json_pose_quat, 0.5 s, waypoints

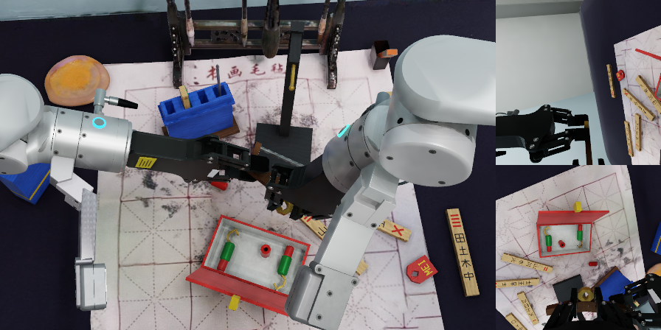R 376 -4 224, 12 33 -94, 31 88 35, 20. L 420 32 232, -7 -94 -34, 10 33 -94, 25. Camera 164 52 808, 41 -3 -91, -6 -100 0
{"right": {"position": [0.376, -0.004, 0.224], "rotation": [0.031, 0.168, 0.970, 0.173], "gripper": 0.020}, "left": {"position": [0.420, 0.032, 0.232], "rotation": [0.001, -0.063, -0.816, 0.574], "gripper": 0.025}}

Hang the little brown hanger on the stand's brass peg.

{"right": {"rotation": [0.030, 0.168, 0.970, 0.173], "gripper": 0.000}, "left": {"position": [0.420, 0.031, 0.232], "rotation": [-0.006, -0.063, -0.816, 0.574], "gripper": 0.000}}
